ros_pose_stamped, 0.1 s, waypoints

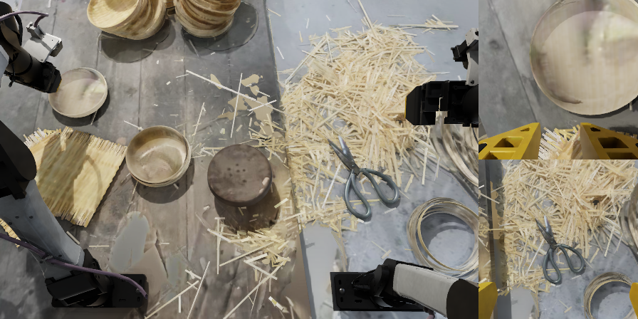R 279 -350 321, 49 1 -87, 1 -100 -1, 94. L 476 481 140, 33 17 -93, -24 -93 -26, 27. Camera -23 -14 801, 40 2 -92, 0 -100 -2
right_pose: {position: {x: 0.2787, y: -0.3504, z: 0.3209}, orientation: {x: -0.968, y: -0.001, z: -0.251, w: 0.006}}
right_gripper: {position: 0.0940}
left_pose: {position: {x: 0.4764, y: 0.4810, z: 0.1402}, orientation: {x: -0.972, y: 0.143, z: -0.151, w: 0.112}}
left_gripper: {position: 0.0266}

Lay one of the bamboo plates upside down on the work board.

right_pose: {position: {x: 0.2788, y: -0.3504, z: 0.3209}, orientation: {x: -0.968, y: -0.001, z: -0.252, w: 0.006}}
left_pose: {position: {x: 0.4774, y: 0.4659, z: 0.1409}, orientation: {x: -0.981, y: 0.121, z: -0.137, w: 0.072}}
left_gripper: {position: 0.0274}
